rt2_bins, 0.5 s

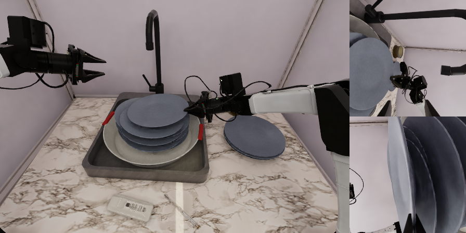R 450 -51 152, 22 90 -37, -14 -35 -93, 3. L 453 236 320, 55 -77 -33, 17 -28 95, 38. Camera -79 1 563, 77 -1 -64, 0 -100 2

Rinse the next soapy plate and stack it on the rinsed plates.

0 128 151 160 122 138 89 255 128 128 128 128 128 128 152
